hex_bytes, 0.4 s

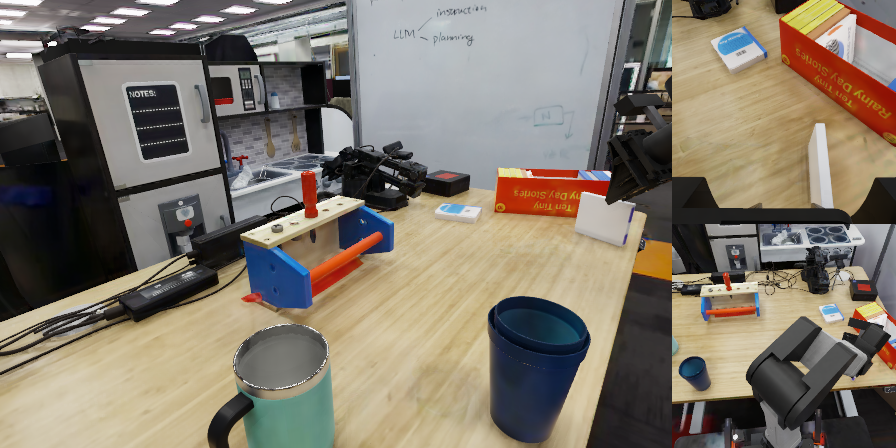R 530 232 668, -33 68 66, 91 3 42, 42. Camera 342, -2 36 93, 100 5 0

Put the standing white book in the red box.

7D18BB7E87CE7CA824703
